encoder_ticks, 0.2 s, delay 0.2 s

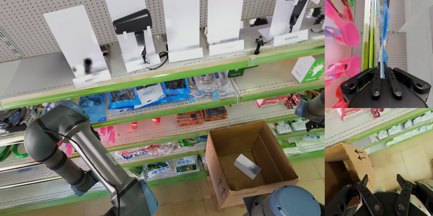R joints -130 -136 -107 -23 92 -22, 376 -788 -129, 8 -3 -100, -34 -94 0, 87. L joints -54 -160 -118 94 73 -90, 613 486 20, 94 33 -7, 7 2 100, 11. Camera -84 46 914, 62 0 -79, -13 -99 -10
564,498,832,1792,3094,1801,87,1435,231,700,3114,2882,1026,11

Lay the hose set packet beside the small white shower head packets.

564,498,832,1792,3094,1801,87,1436,228,704,3117,2883,1026,24
